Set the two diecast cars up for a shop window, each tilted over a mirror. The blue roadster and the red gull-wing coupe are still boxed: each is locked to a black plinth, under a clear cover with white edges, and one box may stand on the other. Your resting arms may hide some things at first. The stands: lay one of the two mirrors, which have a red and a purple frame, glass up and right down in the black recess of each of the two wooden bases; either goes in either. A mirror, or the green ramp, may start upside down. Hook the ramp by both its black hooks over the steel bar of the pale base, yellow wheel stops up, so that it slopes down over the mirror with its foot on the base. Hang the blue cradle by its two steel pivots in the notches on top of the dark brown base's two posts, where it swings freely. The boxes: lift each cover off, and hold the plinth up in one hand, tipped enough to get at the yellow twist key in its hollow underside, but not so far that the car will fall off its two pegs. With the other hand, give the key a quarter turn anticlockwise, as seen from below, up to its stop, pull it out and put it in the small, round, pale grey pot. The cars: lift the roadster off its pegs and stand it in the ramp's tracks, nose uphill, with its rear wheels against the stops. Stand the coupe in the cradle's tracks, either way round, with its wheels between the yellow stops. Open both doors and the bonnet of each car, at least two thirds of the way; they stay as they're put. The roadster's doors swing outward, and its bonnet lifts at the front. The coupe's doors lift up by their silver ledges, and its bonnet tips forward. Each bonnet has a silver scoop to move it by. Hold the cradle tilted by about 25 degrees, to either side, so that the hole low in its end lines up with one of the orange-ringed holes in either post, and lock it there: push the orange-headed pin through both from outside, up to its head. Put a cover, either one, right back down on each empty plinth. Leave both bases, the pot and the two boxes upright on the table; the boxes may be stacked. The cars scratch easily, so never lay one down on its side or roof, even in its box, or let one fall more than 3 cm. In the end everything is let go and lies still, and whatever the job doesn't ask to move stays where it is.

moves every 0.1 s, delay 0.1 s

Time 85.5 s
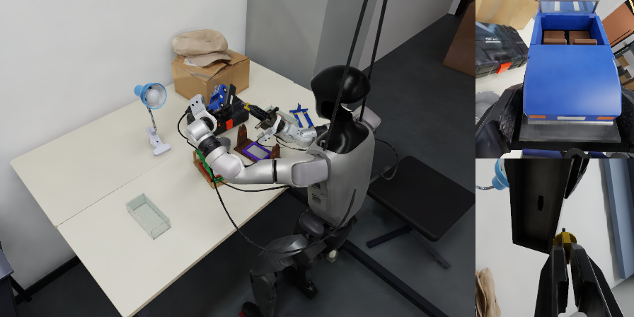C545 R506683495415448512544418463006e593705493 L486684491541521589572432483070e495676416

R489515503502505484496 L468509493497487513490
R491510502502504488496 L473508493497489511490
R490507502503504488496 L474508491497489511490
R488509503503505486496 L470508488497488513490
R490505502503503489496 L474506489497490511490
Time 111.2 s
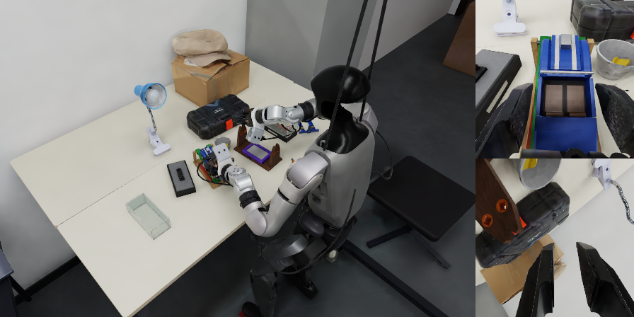C545 R495706504429554545430441459021e575686502 L475728476451536580585499552060e517710395

hold
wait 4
L502498497495500497500
L503495495490500494500
L505492494487500491500
L506493493485500490500
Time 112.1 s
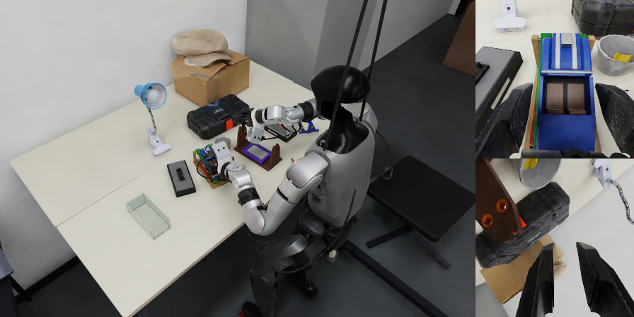C545 R495706504429554545430441459021e575686502 L476727475452543577585500553060e515709397

L507495491485501489500
L507496490484501489500
L506499493490501492460
L504501496495500495460
L502503497498500498475
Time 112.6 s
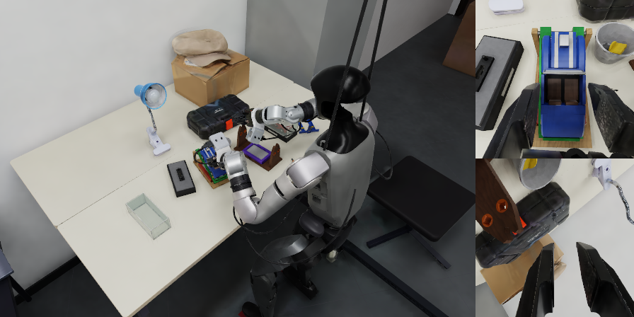C545 R495706504429554545430441459021e575686502 L478723473459562567585501552036e509705403

L501502499499500499494
hold
hold
hold
L499503501
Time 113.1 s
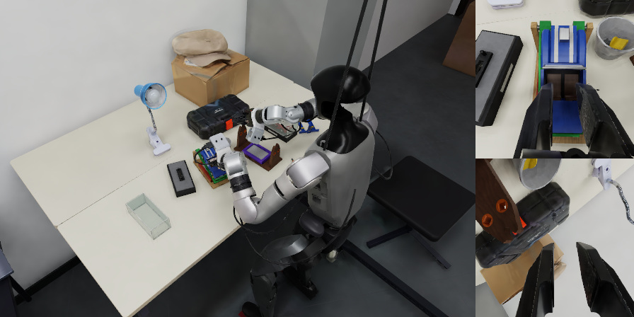C545 R495706504429554545430441459021e575686502 L478724472460563566585500552021e509706403

L499506502
L498506502
L497507501
L498509501
L497508501
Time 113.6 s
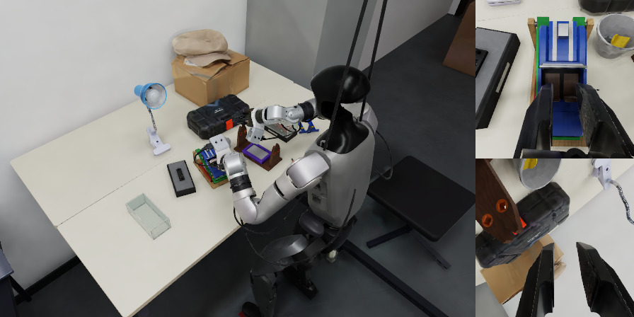C545 R495706504429554545430441459021e575686502 L478726473460564566586500552021e509706403

L498505501
L499503500
L499502499
L500502499
L500502499
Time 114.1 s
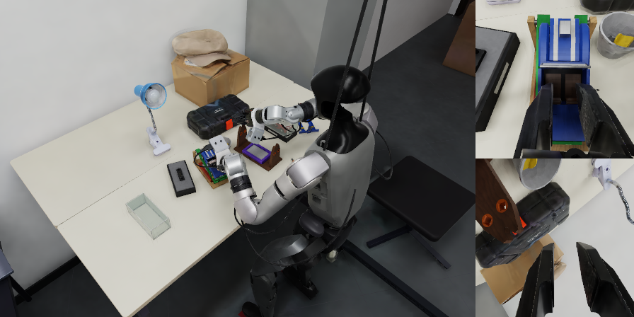C545 R495706504429554545430441459021e575686502 L477727473460563566585500552021e509706403

L500502499
L500502499
L500502499
hold
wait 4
L500501499500500499540
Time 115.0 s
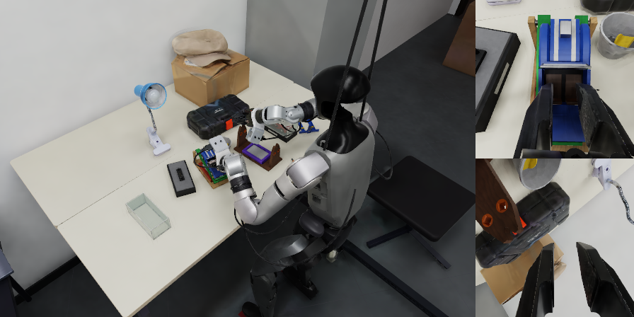C545 R495706504429554545430441459021e575686502 L477727473459563566585500552021e510706403

L501501500500500499540
L500501500500500500540
L499497502501500500529
L499496502502500501516
L498496502502500501505
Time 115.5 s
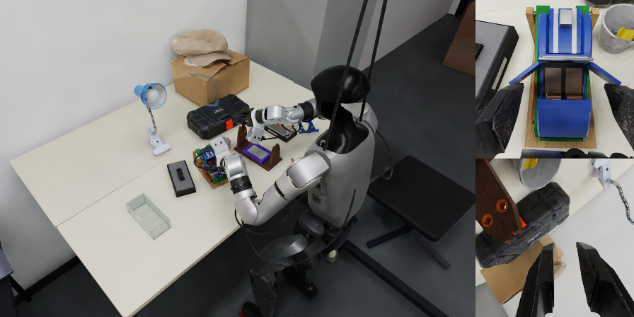C545 R495706504429554545430441459021e575686502 L478729473460565565585500552080e510706402

L498495502
L499497501
L499498500
L500498500
hold
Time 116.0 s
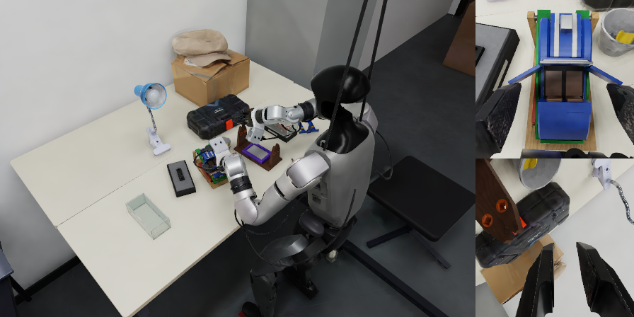C545 R495706504429554545430441459021e575686502 L477728473460563566585499552082e510706402

hold
hold
hold
L502493496499500500494
L505486492499499499494
L507483492499500498481
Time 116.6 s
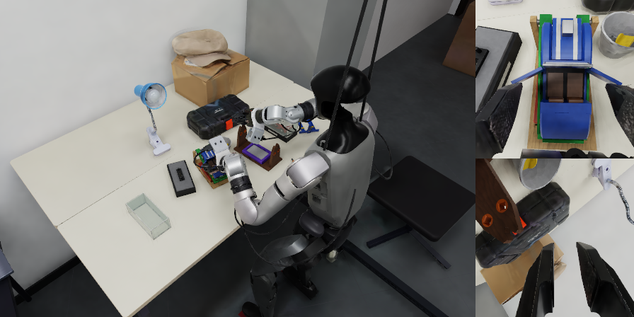C545 R495706504429554545430441459021e575686502 L477726472459563566585500553079e509706403

L507483495499501498484
L502478505496501497483
L497473512494501495490
L495485514492502493478e478472522
L496501509491502493482e482473508
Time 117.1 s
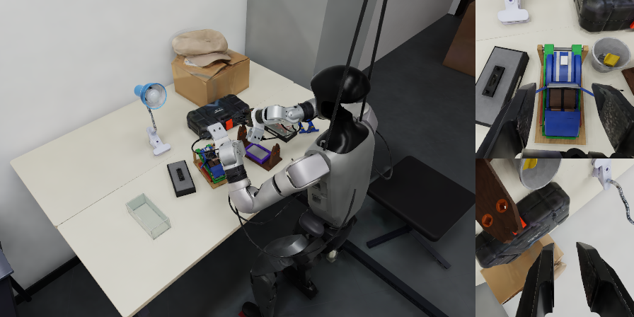C545 R495706504429554545430441459021e575686502 L476714474459565564585501553049e505702410

L499508505494501495491
L502508509496501495488
L499505508496500496489
L497503509496500497494e493485505
L498505507496501497500e493485503
